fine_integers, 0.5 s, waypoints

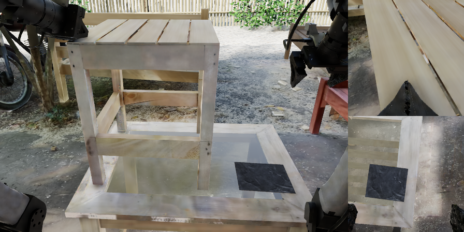R 273 -348 312, 46 1 -89, 2 -100 -1, 94. L 286 212 431, 84 -33 -43, -37 -93 -2, 0. Camera -367 -1 540, 89 0 -45, 0 -100 0
27348,-34807,31168,-30419,-218,-7369,9400,28618,21244,43125,24547,-4888,15611,0

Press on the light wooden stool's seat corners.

27348,-34807,31170,-30418,-218,-7369,9400,28484,22157,41225,24686,-4797,15163,35
